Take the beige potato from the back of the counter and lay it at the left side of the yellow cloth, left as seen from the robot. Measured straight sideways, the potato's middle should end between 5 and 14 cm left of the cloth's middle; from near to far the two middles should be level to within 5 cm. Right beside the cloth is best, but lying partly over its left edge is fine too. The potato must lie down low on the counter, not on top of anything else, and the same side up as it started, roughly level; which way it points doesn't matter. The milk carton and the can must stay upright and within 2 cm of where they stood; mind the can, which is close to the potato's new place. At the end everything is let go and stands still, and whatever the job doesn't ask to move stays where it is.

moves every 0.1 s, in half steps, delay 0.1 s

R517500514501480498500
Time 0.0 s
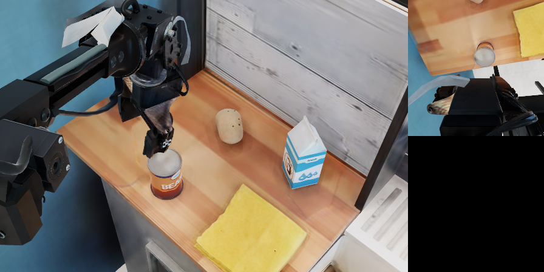C551 R484621350487599504447489584053

R531504528501460496500
R554504549502440493500
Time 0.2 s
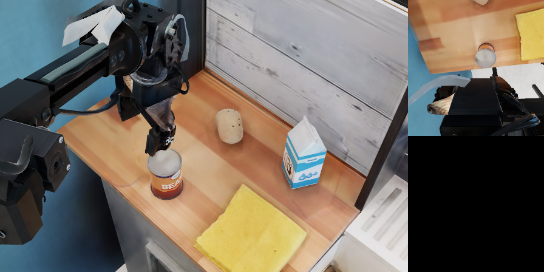C551 R485620351487599505439488578053

R571512558499426490500
R579520562499424490500
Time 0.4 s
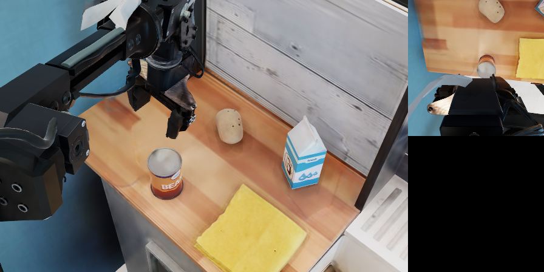C551 R491619356490599504421489560053

R579524562499422490500
R574538560499422490500
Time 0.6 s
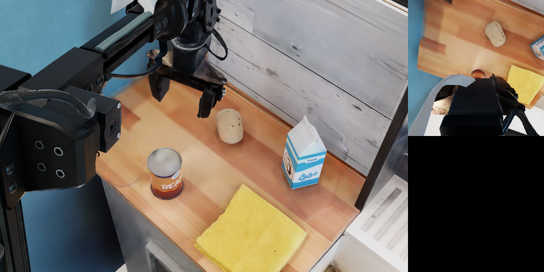C551 R498620363493600503406492534053

R570550554499424490500
R548562536496442493500
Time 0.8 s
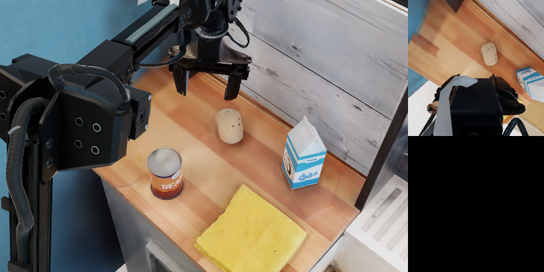C551 R505622370497600503400497505053

R526568517496462495500
R512554507497478497500
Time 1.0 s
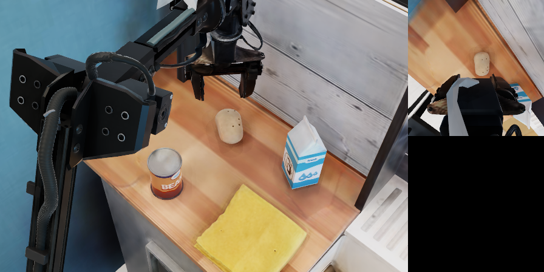C551 R509627373498600502401499486053

R506540500498494499500
R504524499
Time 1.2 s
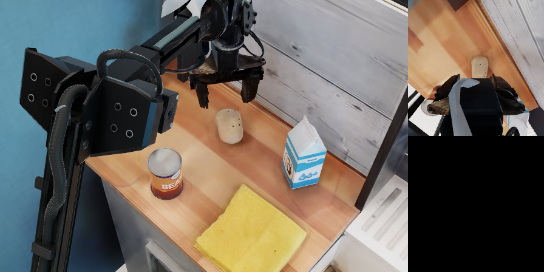C551 R510630374499600502402500481053

R503516497
R503514495
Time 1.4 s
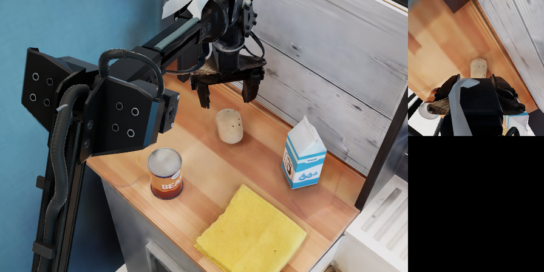C551 R510631375500600504402501481053

R503514495
R503512497
R503512497
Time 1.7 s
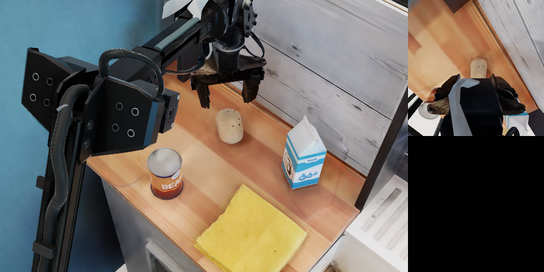C551 R510631375500600504402500481053

R503510497
R501506498
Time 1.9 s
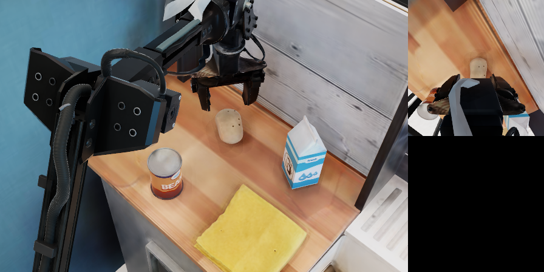C551 R510632374500600503402500481053

hold
hold
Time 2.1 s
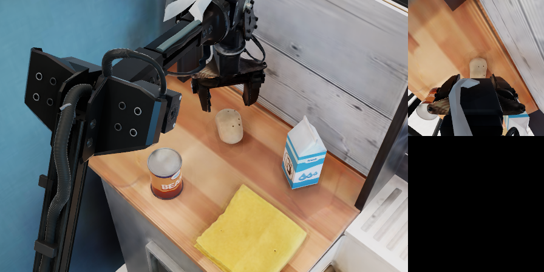C551 R510633374500600502402500481053

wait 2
R504518499
R508538498498498501500
R507546494
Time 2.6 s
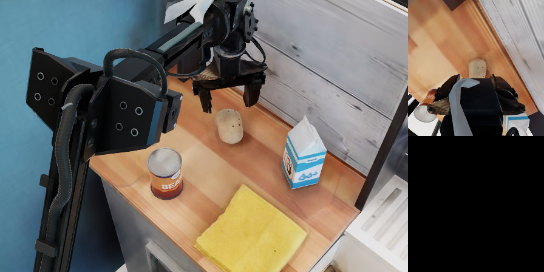C551 R511635374500600503402501480053

R505542494
R501534498
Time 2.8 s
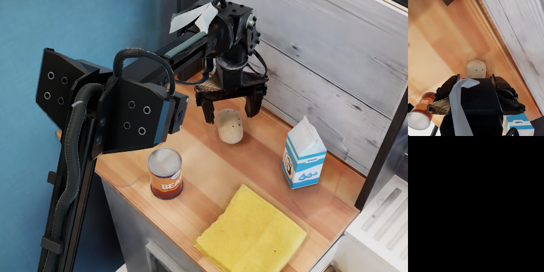C551 R512640374500600502402500480053

R500520500
R499516498
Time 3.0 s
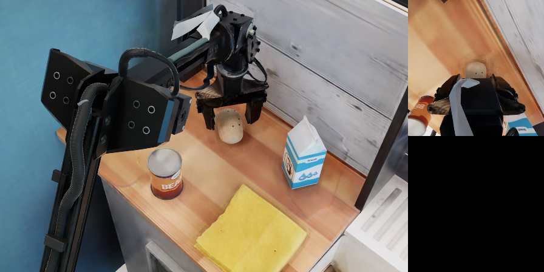C551 R512642374500600502402500480053

R500516500
R500516500
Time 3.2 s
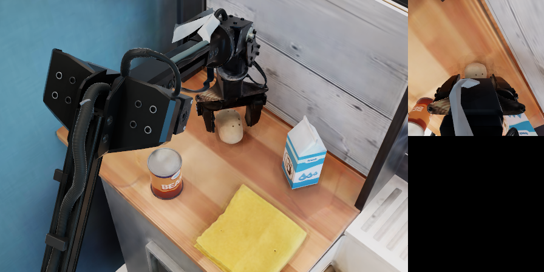C551 R512644374500600502402500480053

R499516498
R499516498
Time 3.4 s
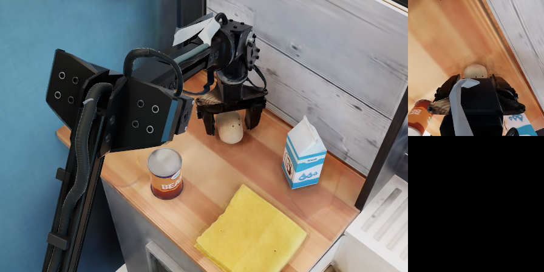C551 R512645374500600502402500480053

R500516500
R500512500
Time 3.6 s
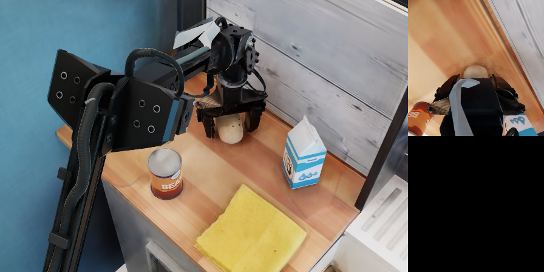C551 R512647374500600502402500480053

R500506500
hold
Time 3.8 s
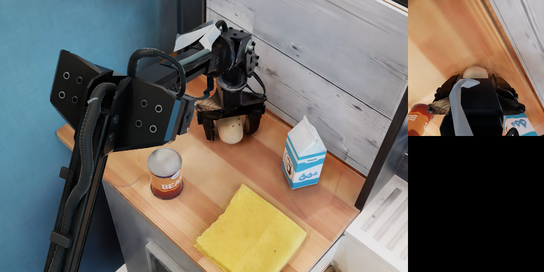C551 R512648374500600501402500480053

hold
hold
R499500498500500500460
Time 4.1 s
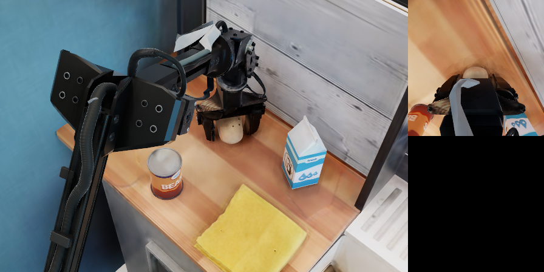C551 R512648374500600501402500480053

R500500500500500500460
R500500500500500500461
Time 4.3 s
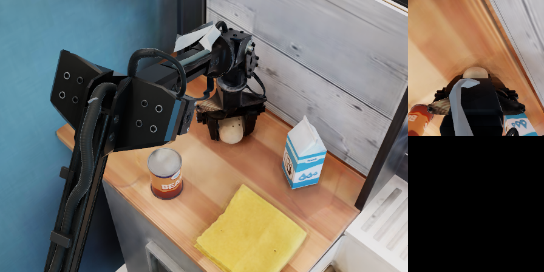C551 R512648374500600501402500480037

R500500500500500500466
R500500500500500500467
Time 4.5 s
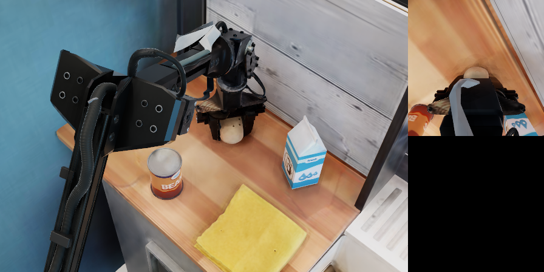C551 R512648374500600501402500480035

R500500500500500500467
R499480496500484500490
R498460492500466500490
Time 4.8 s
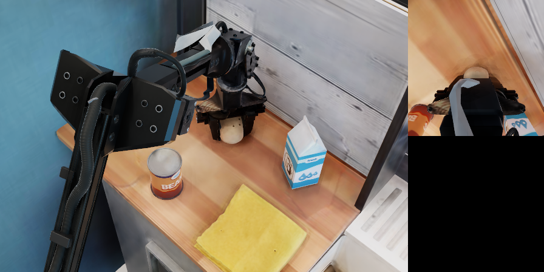C551 R512648374500600501403500477034

R490450459500446500490
R481446428500430500490
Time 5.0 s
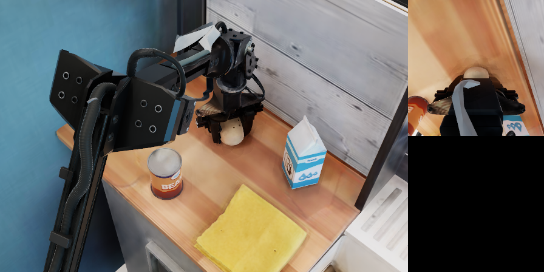C551 R510648371498600498408498461034

R480458416506428498490
R481480414508430498490
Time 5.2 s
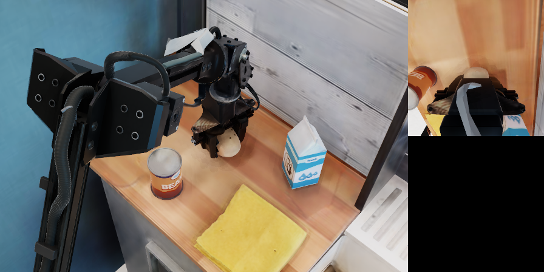C551 R508645365497600496418495443034

R485510434504444499490
R493522461504458499490
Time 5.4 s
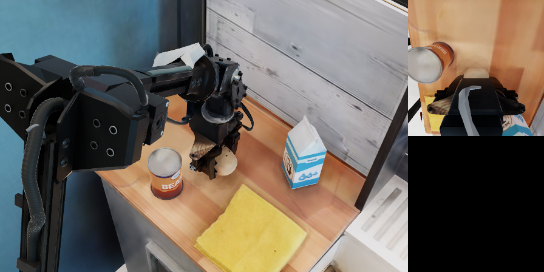C551 R506645354498600498440497420034

R497522484504478499490
R498522492502494499490
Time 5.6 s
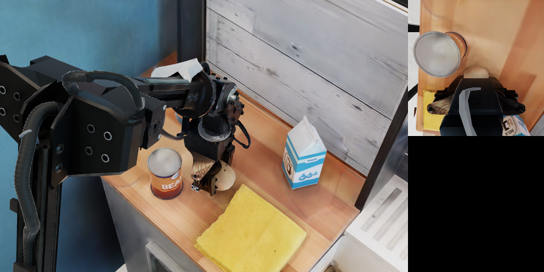C551 R505648351498600499452498412034

R500514500
R500512500
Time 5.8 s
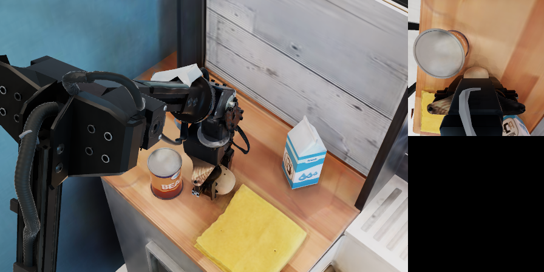C551 R505648351499600500453500412034

R500504500
hold
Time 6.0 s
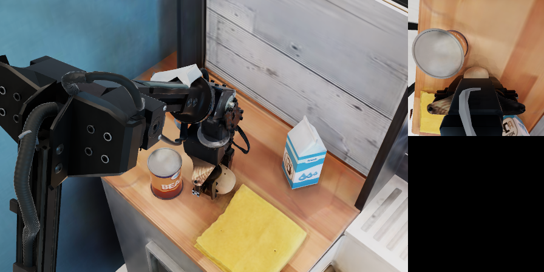C551 R505648351500600501453501412034

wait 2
R500500500500500500520
R499502498500500500520
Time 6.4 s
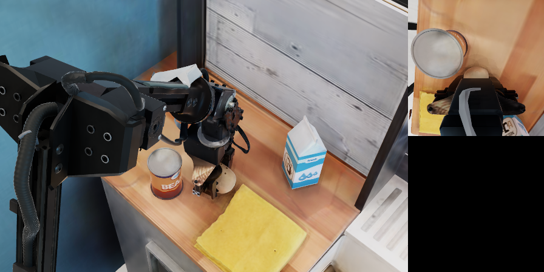C551 R505648351500600502453501412035

R498502501500500500517
hold
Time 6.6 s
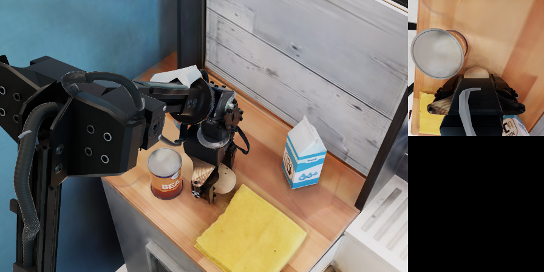C551 R505649351500600502453502412051

hold
hold
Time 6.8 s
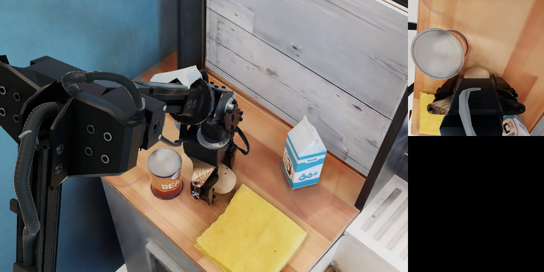C551 R505649351500600502453502412052

hold
R500468500
R500438500
R503406503
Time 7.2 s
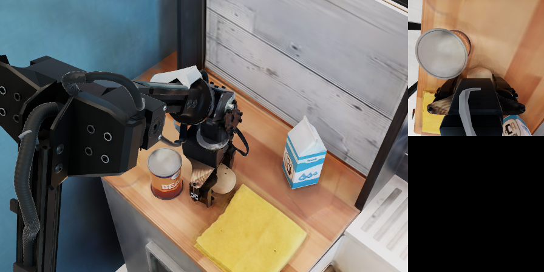C551 R504648349498600498453497412052

R504382507505500496500
R506418513509500495500
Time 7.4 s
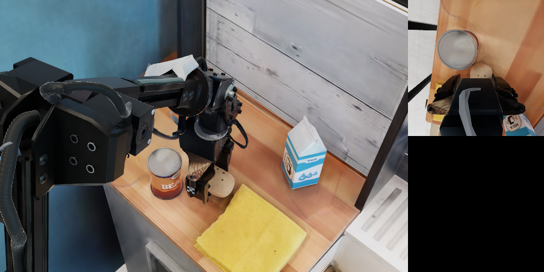C551 R504640348497600495453494412052

R505460511507500496500
R504486505
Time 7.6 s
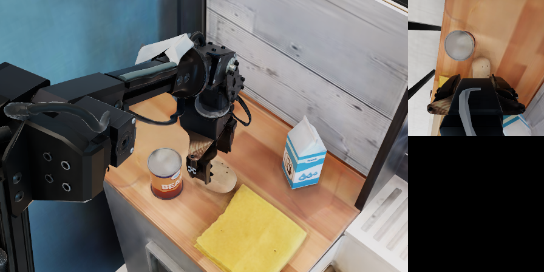C551 R504634349498600498453497412052

R504490505
R504490505
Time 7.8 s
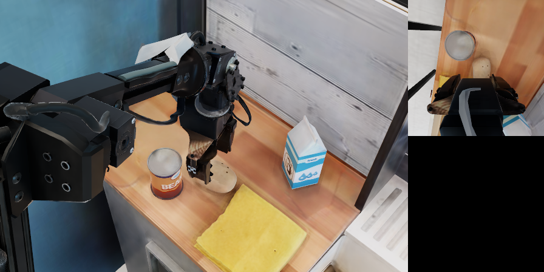C551 R504634349498600497453497412052

R504490505
R503492503
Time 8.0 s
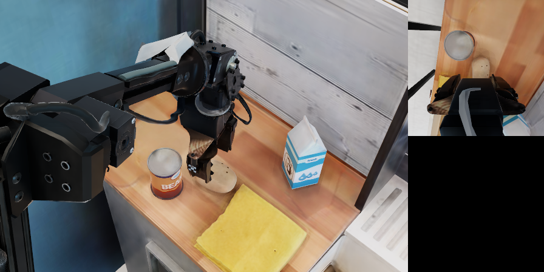C551 R504633350498600498453497412052

R501494502
hold
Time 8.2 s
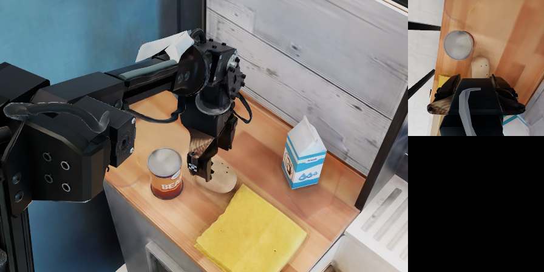C551 R504633350498600498453497412052

R502496499
hold
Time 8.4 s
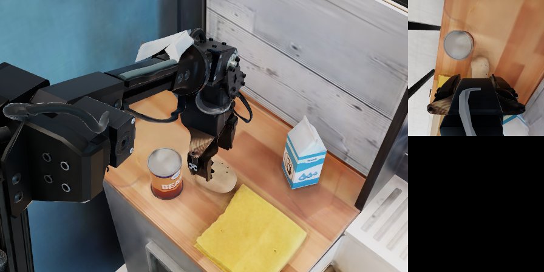C551 R505633350498600498453498412052

hold
hold
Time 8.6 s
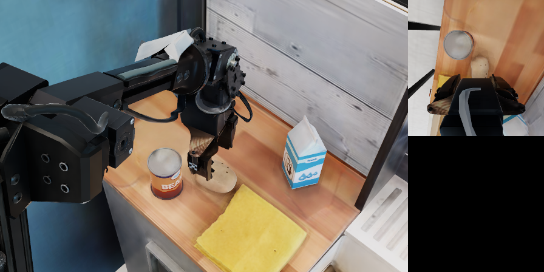C551 R505633350498600498453498412052

hold
hold
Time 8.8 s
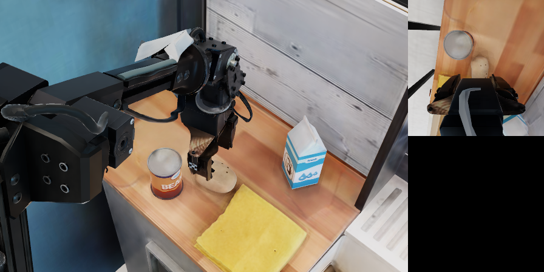C551 R505633350498600498453498412052

hold
hold
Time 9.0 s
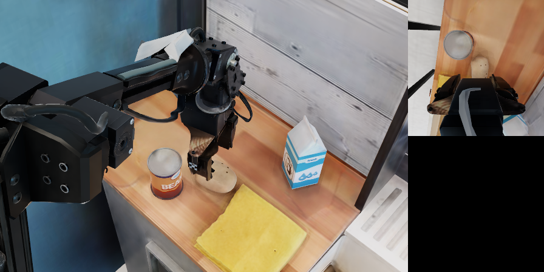C551 R505633350499600498453498412052

hold
hold
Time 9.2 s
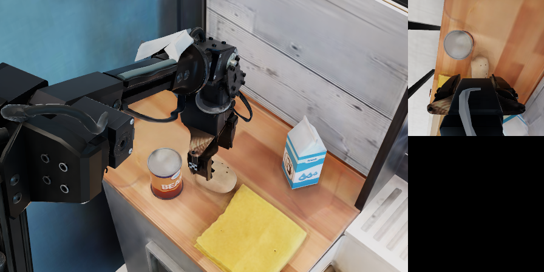C551 R505633350499600498453498412052

hold
hold
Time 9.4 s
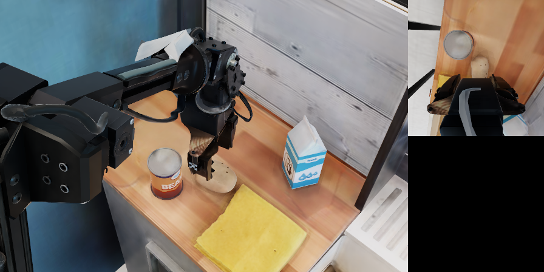C551 R505633350499600498453498412052

hold
hold
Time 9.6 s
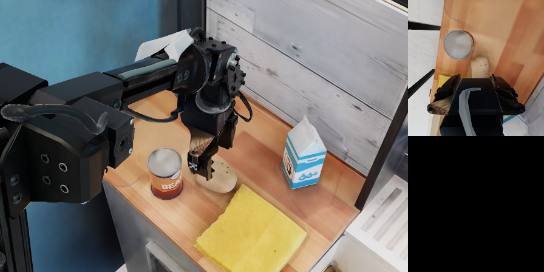C551 R505633350499600498453498412052

done
